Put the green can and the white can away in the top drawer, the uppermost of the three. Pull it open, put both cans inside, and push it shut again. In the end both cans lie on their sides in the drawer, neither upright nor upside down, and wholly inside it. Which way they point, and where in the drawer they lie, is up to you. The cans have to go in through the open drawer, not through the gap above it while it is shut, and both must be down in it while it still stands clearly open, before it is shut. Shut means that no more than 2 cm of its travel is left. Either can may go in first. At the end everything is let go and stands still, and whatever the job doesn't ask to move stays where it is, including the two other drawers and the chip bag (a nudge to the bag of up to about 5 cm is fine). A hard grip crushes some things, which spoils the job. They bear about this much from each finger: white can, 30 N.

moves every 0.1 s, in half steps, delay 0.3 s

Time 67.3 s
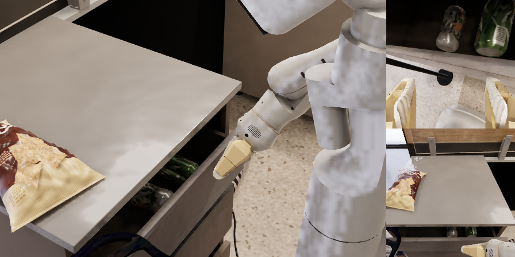C539 R516730494434571474479450416096e611618466

R485498508
R487498507503500503500
R487500507
R486500509503500503500
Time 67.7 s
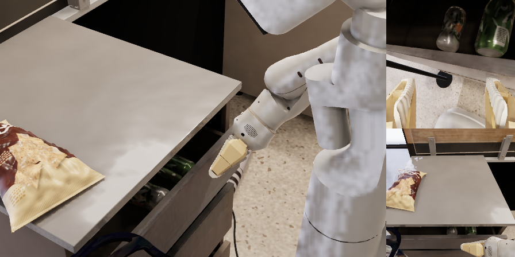C539 R513730495433570475480450416096e610619468

R487498507
R493498504
R494498503
R494498503
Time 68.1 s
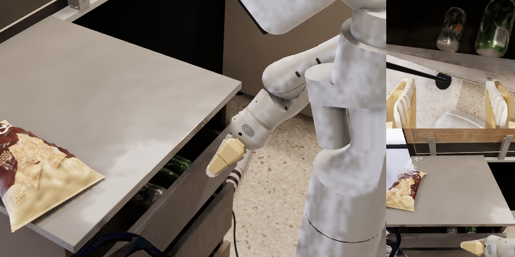C539 R512730496433570475480451415096e610619469

R494498503
R494498503
R496498502
hold
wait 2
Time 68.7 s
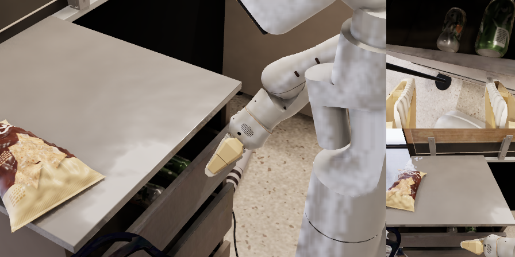C539 R511730497432570476480451415096e610619469

R513494493
R524490484
R546472472500500500515
R558458464500500500515
R552442472501502499540
R540432478501502499536
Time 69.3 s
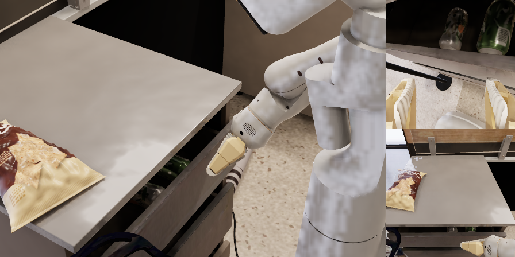C539 R513728495432569475481451415100e611618465

R527444489503500500536
R518462495501500501520
R513482495500502500509
R510496498
